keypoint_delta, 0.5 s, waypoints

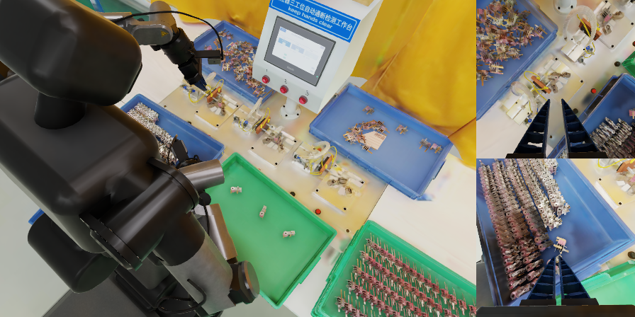R -170 914 471, -26 84 48, 88 0 48, 6. L -123 831 788, 39 92 3, 8 0 -100, 22. Camera 959, 0 86 50, 100 0 0

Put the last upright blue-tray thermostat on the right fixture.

R507454500506501500495501494 L500500500501500496500500505
